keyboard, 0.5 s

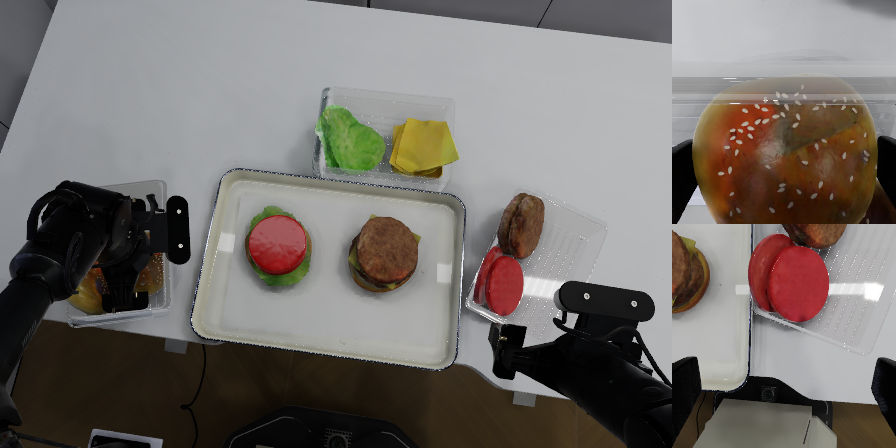R 226 592 55, -9 91 41, 98 15 -12, 99. L -287 721 174, -17 99 1, 13 3 -99, 99. Camera 755, 0 95 31, 100 0 0

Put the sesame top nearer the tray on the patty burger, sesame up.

L> a1 w1 x10
